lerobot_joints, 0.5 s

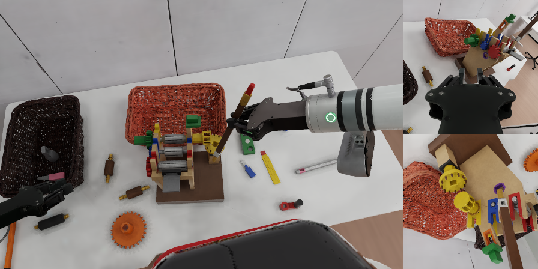R joints 24 79 -83 -125 -96 -75 11, 344 -77 352, 42 69 -60, -72 65 24, 12. L joints 2 -73 88 68 -129 -79 64, 324 281 246, 44 -78 -44, -64 -61 46, 23. Camera 112 38 792, 44 -10 -89, -21 -98 0
{"right_j1.pos": 24.1, "right_j2.pos": 78.8, "right_j3.pos": -82.8, "right_j4.pos": -124.7, "right_j5.pos": -96.1, "right_j6.pos": -74.8, "right_j7.pos": 11.4, "right_grip.pos": 20, "left_j1.pos": 2.3, "left_j2.pos": -73.2, "left_j3.pos": 88.4, "left_j4.pos": 67.7, "left_j5.pos": -129.4, "left_j6.pos": -79.3, "left_j7.pos": 64.0, "left_grip.pos": 38}

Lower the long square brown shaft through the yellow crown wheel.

{"right_j1.pos": 33.7, "right_j2.pos": 79.7, "right_j3.pos": -92.1, "right_j4.pos": -119.9, "right_j5.pos": -107.9, "right_j6.pos": -76.2, "right_j7.pos": 10.3, "right_grip.pos": 0, "left_j1.pos": 2.5, "left_j2.pos": -74.5, "left_j3.pos": 86.6, "left_j4.pos": 67.6, "left_j5.pos": -127.6, "left_j6.pos": -80.2, "left_j7.pos": 63.4, "left_grip.pos": 38}
